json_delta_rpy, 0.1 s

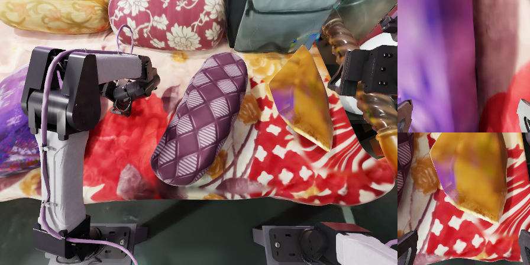R 279 -298 395, 48 -7 -87, -13 -99 1, 89. L 411 343 158, -1 91 -41, -1 -41 -91, 89. Camera 55 -3 648, 45 1 -90, 1 -100 -1

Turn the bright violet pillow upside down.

{"left": {"position": {"x": 0.3, "y": 0.6, "z": 0.5}, "rotation": {"roll": -0.1, "pitch": -0.2, "yaw": 0.0}}}
